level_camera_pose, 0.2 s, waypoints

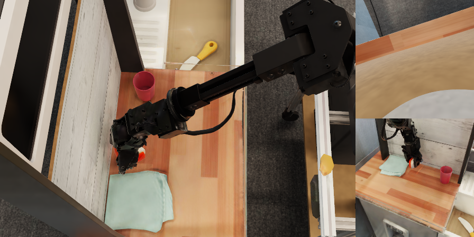R -83 742 237, -16 98 5, 35 1 94, 30. Camera 782, 0 93 38, 100 0 0
R479686309484598505535501594030

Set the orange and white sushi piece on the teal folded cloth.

R479684309485599505535500594019
